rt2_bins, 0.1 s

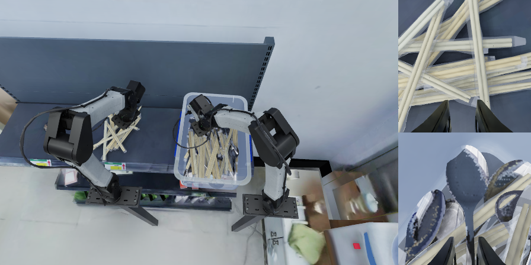R 317 -14 41, 31 24 -92, 63 -78 1, 20. L 298 318 81, 15 40 -91, 87 -48 -7, 23. Camera -176 -38 884, 49 3 -87, 7 -100 1

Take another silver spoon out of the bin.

0 128 128 128 128 128 128 202 128 126 128 128 128 130 194
